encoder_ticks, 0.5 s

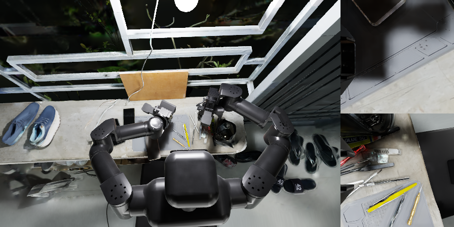R joints -65 -47 83 -95 3 -24 86, 380 -164 126, -25 9 -96, 34 94 0, 40. L joints -60 33 -93 -111 158 -50 79, 392 69 53, 1 1 -100, 85 -52 1, 45. Camera 68 53 1216, 32 -2 -95, -7 -100 0
1313,1509,2987,973,2087,1771,3028,40,1365,2420,991,784,3848,1483,2943,45

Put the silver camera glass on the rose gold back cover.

1313,1509,2987,973,2087,1771,3028,40,1457,2629,939,484,3773,1261,2897,33
